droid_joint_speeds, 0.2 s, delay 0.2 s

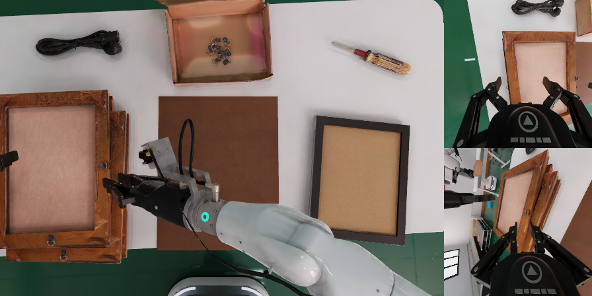R joints 79 -78 -68 70 -99 -39 113, 430 209 133, 19 77 -60, 27 -63 -72, 32. L joints -97 39 45 -21 96 76 -51, 489 460 123, 35 -23 -91, -6 -97 22, 103. Camera 447 -6 856, 7 -1 -100, 0 -100 1

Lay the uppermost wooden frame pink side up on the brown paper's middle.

[0.01, 0.01, 0.00, 0.01, -0.01, 0.00, 0.02, 0.70, 0.00, 0.00, 0.00, 0.01, 0.00, 0.00, 0.00, 0.00]
